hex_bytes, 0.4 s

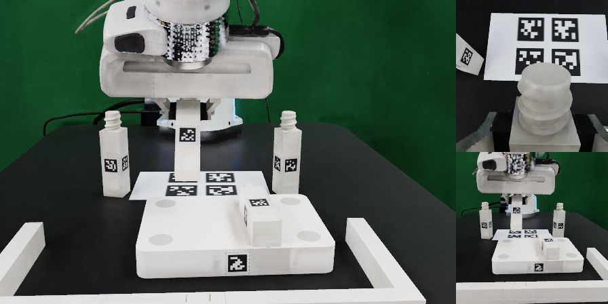R -49 118 593, -5 85 53, 100 1 7, 30. Camera 261, 0 28 96, 100 -1 0

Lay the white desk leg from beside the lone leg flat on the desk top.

6128768587F13D17CCFFF
